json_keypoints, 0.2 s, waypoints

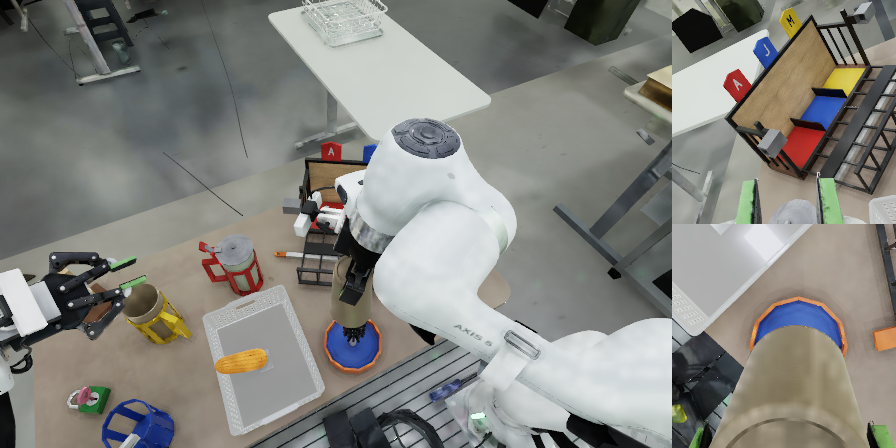R 290 -120 358, 14 15 -98, 72 -69 0, 70. L 417 201 436, 27 -92 -28, -88 -12 -46, 30. Camera 21 49 943, 53 -27 -80, -45 -89 0
{"right": {"points": [272.9, -137.6, 475.6, 257.2, -88.9, 358.2, 322.0, -151.2, 358.0]}, "left": {"points": [384.6, 311.6, 469.4, 395.1, 198.1, 424.4, 438.7, 203.9, 447.4]}}

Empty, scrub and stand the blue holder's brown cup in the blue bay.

{"right": {"points": [268.0, -148.9, 451.7, 267.6, -114.2, 334.2, 302.5, -149.5, 334.1]}, "left": {"points": [384.4, 311.6, 469.2, 394.8, 198.1, 424.2, 438.9, 203.9, 447.5]}}
